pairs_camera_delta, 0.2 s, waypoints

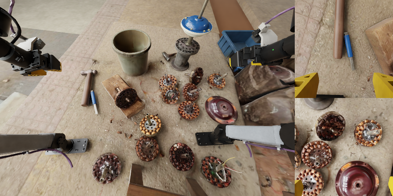R 415 -153 430, -4 0 100, 100 -5 4, 93. L -405 -116 419, 5 16 99, 97 -22 -2, 60. Camera 617, 3 -45 -89

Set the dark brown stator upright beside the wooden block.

L: position x=+40 y=+13 z=+13 rotation rx=-8.3 ry=+1.6 rz=-10.1 grip=-16
